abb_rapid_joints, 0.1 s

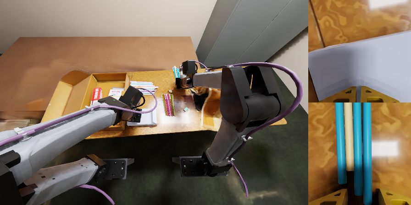R joints 6 118 68 -7 4 5, 478 -194 13, 56 -1 -83, -1 -100 0, 25. L joints -31 84 43 -33 -5 -20, 245 99 42, 27 -6 -96, -18 -98 1, 0. Camera 53 2 565, 46 -2 -89, -3 -100 1
T_ROB_R: MoveAbsJ [5.9,117.8,68.1,-6.7,3.7,5.2], vmax, fine, tool0;
T_ROB_R: g_MoveTo 24.7;
T_ROB_L: MoveAbsJ [-30.8,84.2,42.6,-33.2,-4.7,-20.1], vmax, fine, tool0;
T_ROB_L: g_MoveTo 0.0;

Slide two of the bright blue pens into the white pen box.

T_ROB_R: MoveAbsJ [5.7,118.5,68.7,-7.3,3.5,5.1], vmax, fine, tool0;
T_ROB_R: g_MoveTo 24.8;
T_ROB_L: MoveAbsJ [-30.6,85.3,41.3,-33.1,-4.7,-20.5], vmax, fine, tool0;
